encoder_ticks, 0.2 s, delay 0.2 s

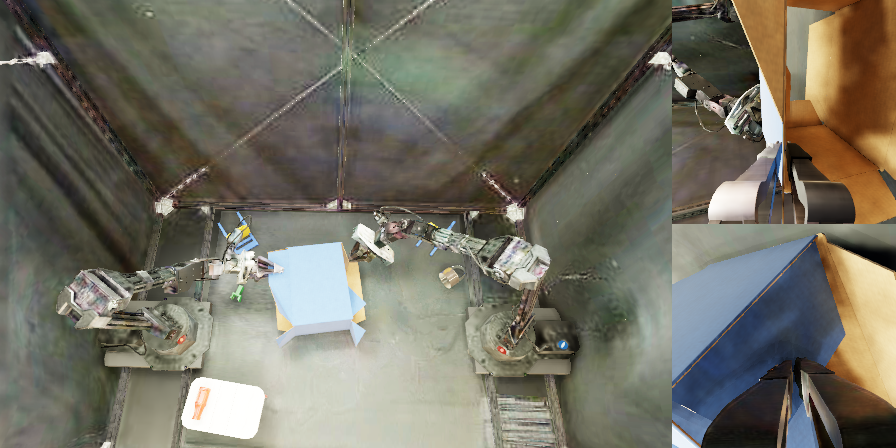R joints -42 17 21 63 39 19, 220 -29 91, -13 68 -72, -33 -71 -62, 0. L joints 55 -13 69 -120 52 60, 154 171 154, 14 -94 -30, -4 29 -96, 2. Camera -234 23 1239, 44 -1 -90, 2 -100 1
1574,2239,2289,2760,2489,2260,0,2669,1906,2837,686,2641,2730,2

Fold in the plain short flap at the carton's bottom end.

1582,2244,2274,2759,2486,2268,0,2669,1906,2837,686,2641,2730,0
